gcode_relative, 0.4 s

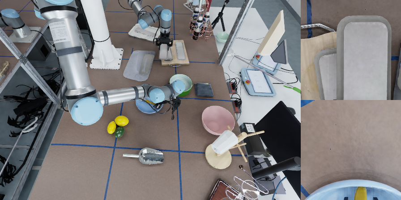R 442 -489 29, -38 18 -91, -42 -91 0, 40. L 489 56 77, 0 0 -100, -100 2 0, 75. Camera 431 -1119 1007, -3 56 -83, 100 5 0

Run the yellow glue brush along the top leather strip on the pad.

T1 G91 G1 X0.7 Y-0.5 Z1.0 A0.0 B0.0 C0.0 S39.8
T2 G91 G1 X27.6 Y25.7 Z-0.2 A0.0 B0.0 C2.0 S73.0
